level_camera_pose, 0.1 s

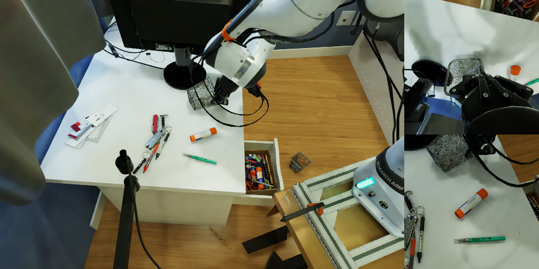R 47 743 669, -40 91 8, 8 12 -99, 3. Camera 800, 0 83 57, 100 0 0
R512686417460591508508512401003

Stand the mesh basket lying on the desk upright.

R515678415476596515519520404000
